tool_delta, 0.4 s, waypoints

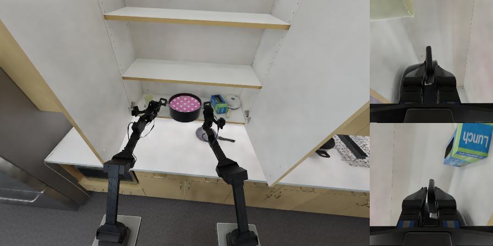R 196 633 802, 27 -3 96, 20 98 -3, 13. L -159 633 827, 36 1 93, 19 -98 -6, 13. Camera 1087, 2 71 71, 100 -3 0

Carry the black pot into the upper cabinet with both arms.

R488514500499498500487 L506484503500503500487
